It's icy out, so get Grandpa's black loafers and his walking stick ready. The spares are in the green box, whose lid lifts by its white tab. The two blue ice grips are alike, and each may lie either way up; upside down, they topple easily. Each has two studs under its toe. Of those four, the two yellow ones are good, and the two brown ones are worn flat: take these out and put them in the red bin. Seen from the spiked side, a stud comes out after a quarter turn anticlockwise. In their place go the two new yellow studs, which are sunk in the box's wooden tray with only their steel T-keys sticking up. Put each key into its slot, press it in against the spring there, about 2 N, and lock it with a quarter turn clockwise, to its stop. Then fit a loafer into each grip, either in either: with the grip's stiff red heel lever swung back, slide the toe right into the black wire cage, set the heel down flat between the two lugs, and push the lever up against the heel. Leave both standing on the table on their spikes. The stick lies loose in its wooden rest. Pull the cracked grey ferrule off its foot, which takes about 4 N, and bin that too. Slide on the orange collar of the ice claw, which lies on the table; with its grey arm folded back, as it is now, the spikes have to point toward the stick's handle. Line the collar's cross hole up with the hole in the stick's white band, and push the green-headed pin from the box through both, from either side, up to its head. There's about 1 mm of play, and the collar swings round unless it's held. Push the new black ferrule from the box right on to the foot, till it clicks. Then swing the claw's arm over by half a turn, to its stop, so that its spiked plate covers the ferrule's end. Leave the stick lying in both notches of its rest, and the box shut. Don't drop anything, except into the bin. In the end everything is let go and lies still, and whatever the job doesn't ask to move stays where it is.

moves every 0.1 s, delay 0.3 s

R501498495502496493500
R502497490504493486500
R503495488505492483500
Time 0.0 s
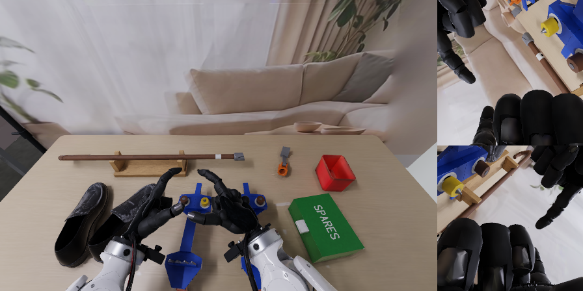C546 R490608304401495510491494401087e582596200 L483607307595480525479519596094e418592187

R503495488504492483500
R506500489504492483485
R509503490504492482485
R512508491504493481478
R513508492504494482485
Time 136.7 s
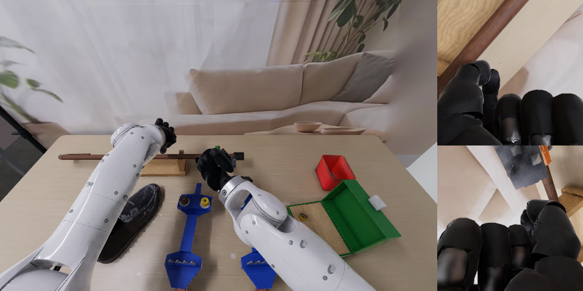C546 R497617343483581556548557433000e576596230 L454631370499600501502499600000e437587254

R523505504 L504516492497501500500
R531502504 L504514492496501500500
R530501504 L501513492497500500500
R529503506 L500512493497500500500
R529505508 L500512493497500500500
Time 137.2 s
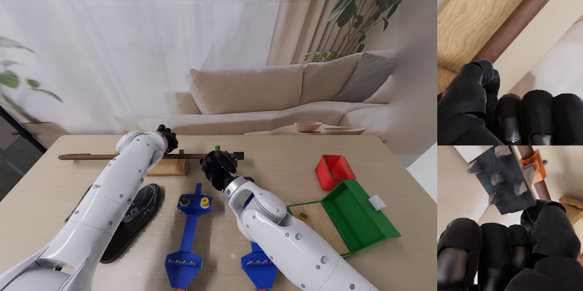C546 R503623346483581556548557433000e577595232 L455636370499600500502500600000e437587254

R528509511 L500512493497500500500
R527511514 L500512493497500500500
R524513518 L500512493497500500500
R521513518 L500512493497500500500
R514509513 L500512492497500500500
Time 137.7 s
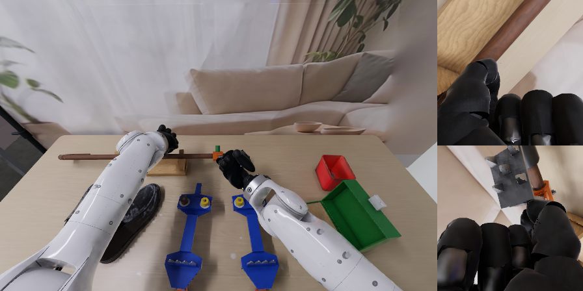C546 R515626350482581556548557433000e582593231 L455636370499600500502500600000e437587254

R509507512 L500512492497500500500
R507506512 L500512493497500500500
R507506511 L500512493497500500500
R506505510 L500512492497500500500
R505504508 L500512492497500500500
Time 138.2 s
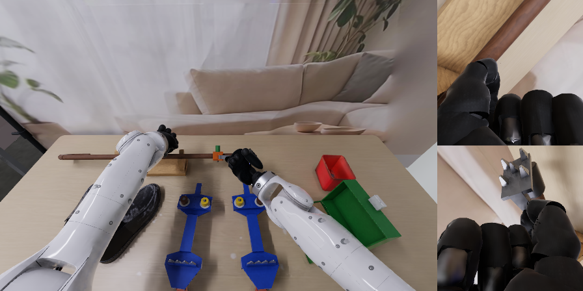C546 R521631356483581556548556433000e581592235 L455636370499600500502500600000e437587254

R504503507 L500512492497500500500
R503503507 L500512492497500500500
R503504507 L500512492497500500500
R503504507 L500512492497500500500
R502502504 L500512492497500500500
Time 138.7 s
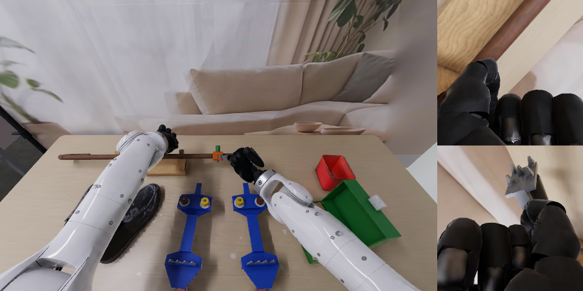C546 R523634360483581556548556433000e579592238 L455636370499600500502500600000e437587254

R501500502 L500512492497500500500
L500512493497500500500
L500512493497500500500
L499512492497500500500
L499512492497500500500
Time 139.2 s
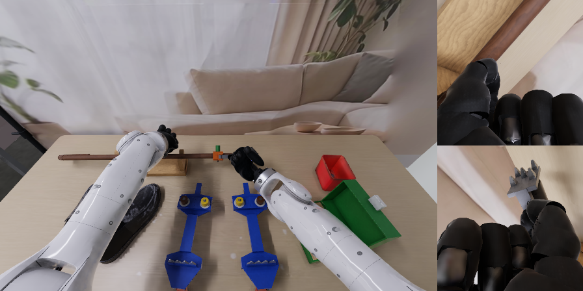C546 R523635361483581556548557433000e579592239 L455636370499600501502500600000e437587254

L500512492497500500500
L500512492497500500500
R501496495 L499512492497500500500
R500492490 L500512492497500500500
R497490486 L500502496499500500500
R494489485499499500500 L501493500500500500500
R489492484496501500514 L499479499500501500500
R484493484494502499507 L496467499501502500500
R479494485494501500505 L484474492503507500500
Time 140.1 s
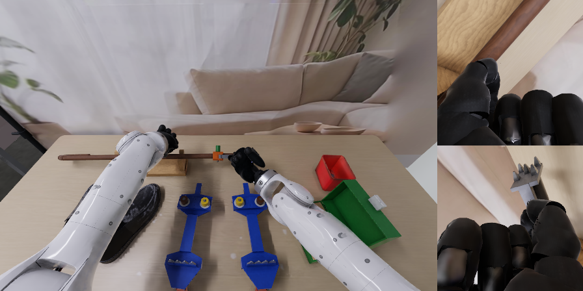C546 R522632357484582555548555432000e581592236 L455636369498600500502500600000e436588253

R478494486494501500500 L473489484503512499500
R483496489496501500500 L472499483502511500500
R482496488496501500500 L474500481503512500500
R481497486494501499500 L476500477503515499500
R484496489496500500500 L478502482502510500500
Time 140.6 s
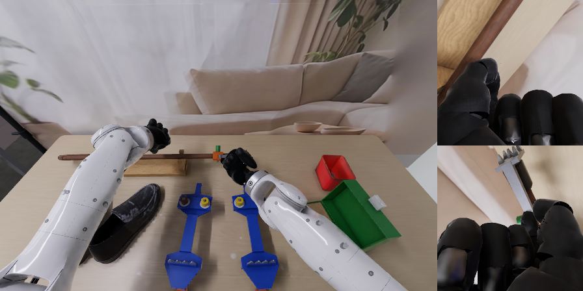C546 R515630351487587547545547424007e580594233 L446627365499600503516497599000e427589248

R484495489496501500506 L487501479502511500514
R482498486493502499506 L495500472503516499507
R475495483493501500506 L497503465503518500508
R476494484493502500500 L503503463503518500500
R485496489496501500500 L504503476502511500500e477491482
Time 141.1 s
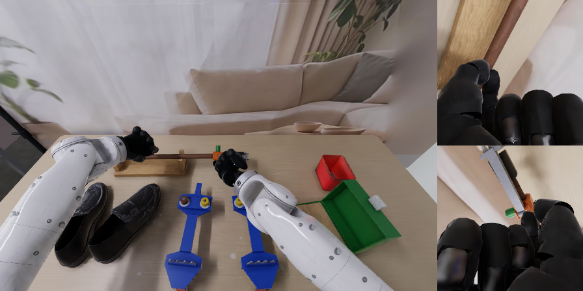C546 R509630345491592538542538418009e576595232 L439626355503600509540491591006e412588238

R484496490496500500505 L506503476502510500507e478489484
R484498488494502499500 L511501469503515500507
R483495490496500500500 L508503475501511500500
R484495490496500500500 L507503475501511500508
R484496488494502499500 L511501469503515499507
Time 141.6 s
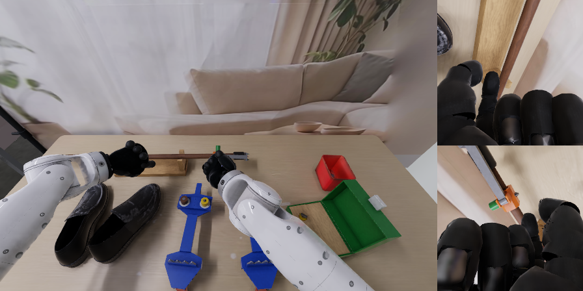C546 R501629340494596528539528412015e570597233 L442626340507599514562485577012e400583228

R484495490497501500500 L506503476502511500500
R484495491497501500507 L507503475501511500508
R484497488494502499507 L510501469503515500508
R484495491496500500500 L507502476502511500500
R485495491496501500500 L508503475501511500507
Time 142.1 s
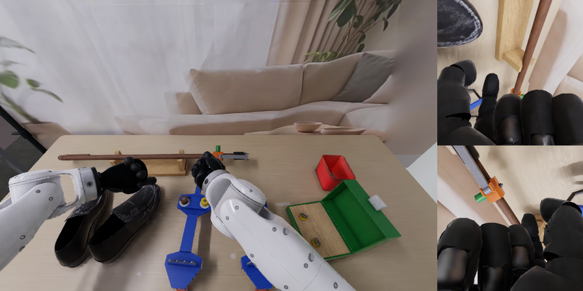C546 R495628335495598521537521410017e564597233 L445626330510598516575482564020e393579222

R484496488494502499500 L511501470503515499507
R484496490496500500500 L508502476501511500500
R486497491496501500507 L510503477501511500508
R485498489494502499507 L516501471503515499508
R485496491496501500500 L512502477502511499505
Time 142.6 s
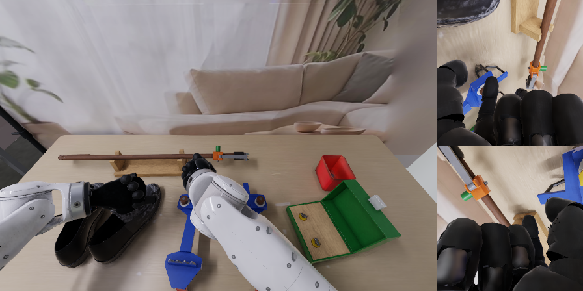C546 R487626330497599512534512407022e556598235 L449627316515597517588479543030e387573218

R487497492497501500500 L515503480501511500500
R486498490495502499500 L522502477502514500500
R485497491496501500500 L521501480502512499500
R486497492496501500507 L524501484502510499500
R488499491495502499507 L529502484503511499500
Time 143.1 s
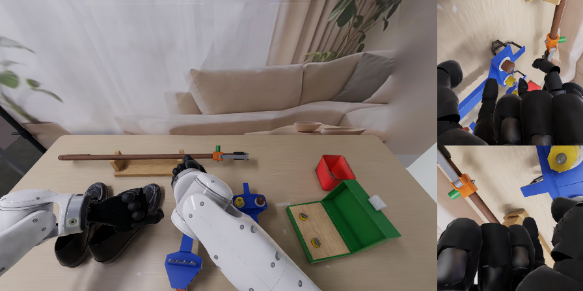C546 R482626326499600503531504405027e550597235 L455627305519597518594477524037e385570217

R486497491496501500500 L533501484503512498500
R491497494 L521500490501507499500
R496499498 L517499493501505499500
Re502498504 L517501493501506499500
Re502498505 L519501493501506499500
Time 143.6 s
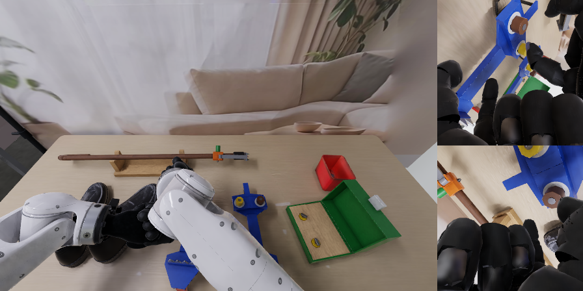C546 R476625321500600496528496404033e543596237 L467629297523596518597475505037e387572219

L515500495501504500500
L512500495501504500500
L510500496501503499500
L509499497500502499500
L508500497500502499500
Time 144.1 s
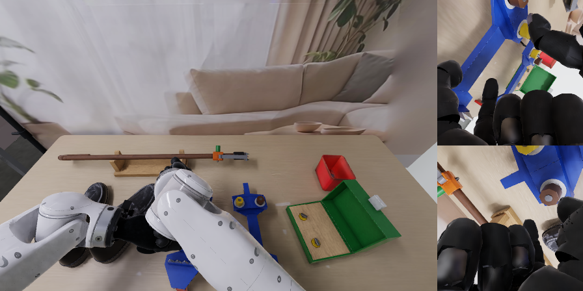C546 R475625321499600496528496404033e544596237 L475629293525595517597476495037e389574222

L508500497501503500500
L508500497
L506499498
L504499499
hold
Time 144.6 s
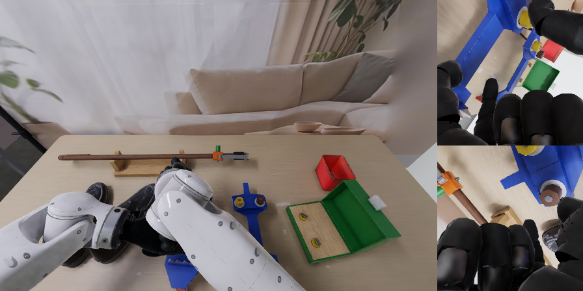C546 R475625321499600496528496404033e544596237 L478630292526595517597475492037e390575223

hold
L504508500
L506514501
L505516501
L504512501
L503510501
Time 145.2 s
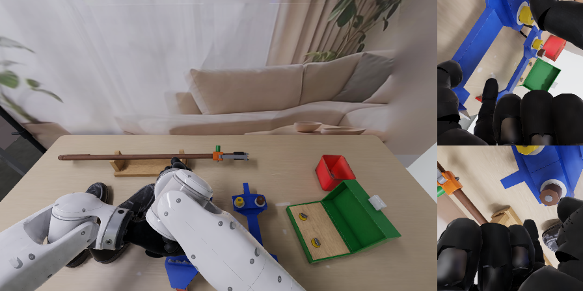C546 R475625321499600496528496404033e544596237 L480632292526595518596475491037e391577223

L502506501
L501505501
L502506501
L502507501
L502507501
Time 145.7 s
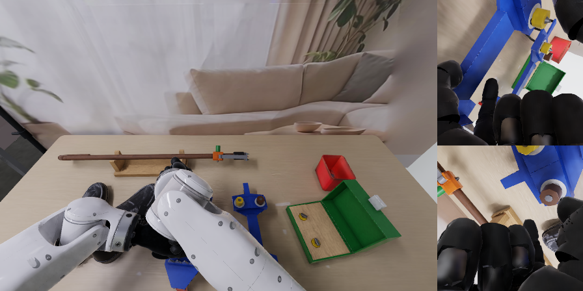C546 R475625321499600496528496404033e544596237 L481636292526595517596475491037e393579224

L502506501
L501503500500501500461
L500501500500501500461
L500499500500500500476
L501499500500500500476
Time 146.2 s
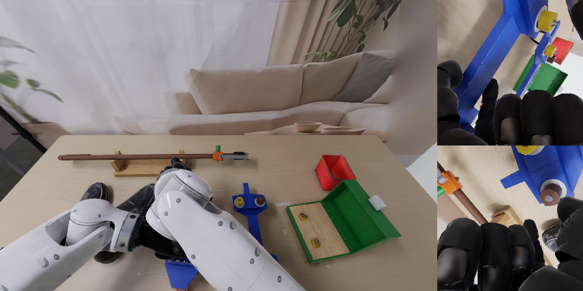C546 R475625321499600496528496404033e544596237 L482639293526595517596475491033e395580225

L501499500500500499476
hold
hold
hold
hold
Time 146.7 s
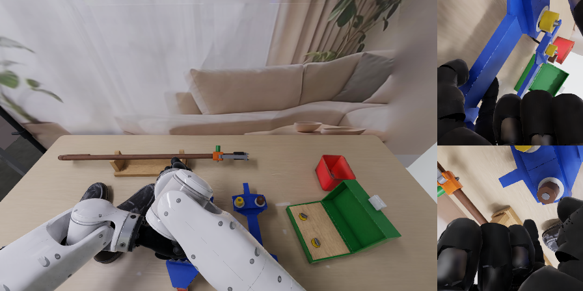C546 R475625321499600496528496404033e544596237 L482639293526595517596475490028e395580225

R501507500
R502513499499501501500
R504517498
R504515499499500501500
R503511499
R503509499
R501509500
